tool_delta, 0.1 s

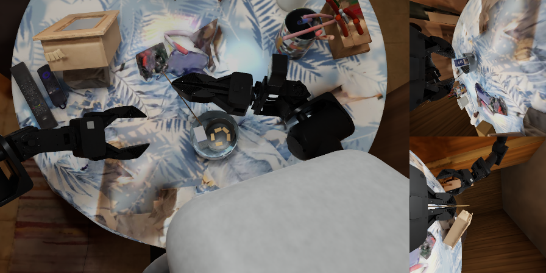R -61 623 250, -99 -3 15, 14 19 97, 1. L -139 683 160, 70 67 25, -8 -28 96, 60. Camera 870, 0 98 21, 100 0 0

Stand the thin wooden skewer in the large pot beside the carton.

R460501494500499501499 L500500500500500500501
